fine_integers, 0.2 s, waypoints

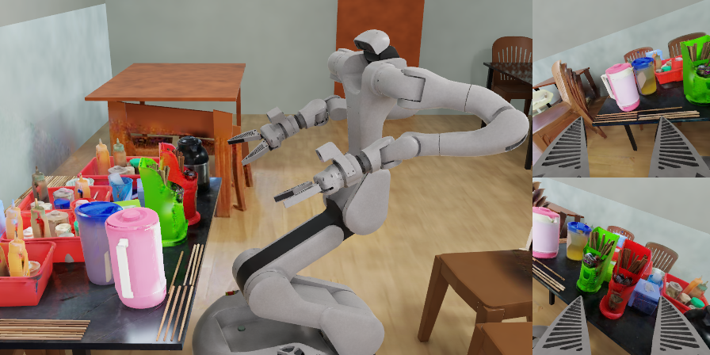R 107 -257 243, 93 1 -37, 13 -94 32, 119. L 115 249 252, 94 -2 -34, -12 -95 -27, 119. Base. Camera 624 1668 871, -29 -89 -34, -95 31 0
10662,-25693,24319,24119,4342,16443,11914,11467,24932,25159,-24226,3849,-16995,11927,0,0,0

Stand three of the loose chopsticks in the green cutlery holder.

10648,-25714,24313,24113,4346,16453,11913,11456,24928,25165,-24218,3849,-17004,11913,1023,5,-26
